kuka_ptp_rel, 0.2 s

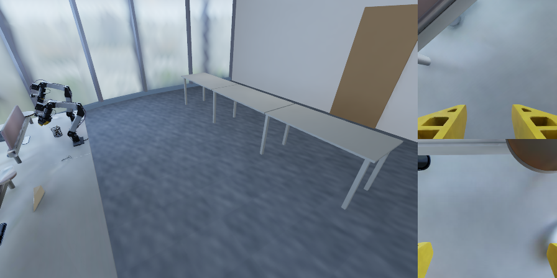R joints -13 76 97 -85 -6 -11, 267 -354 302, 46 1 -89, 0 -100 -1, 94. L joints -6 54 70 -72 4 32, 217 279 258, 56 -13 -82, -55 -80 -25, 35. Camera -226 2663 1129, -47 -73 -51, -84 54 0

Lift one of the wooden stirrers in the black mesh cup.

L: PTP_REL {A1 -6.29, A2 -2.95, A3 -3.17, A4 1.08, A5 -2.18, A6 2.71}
L: GRIP(33.7)
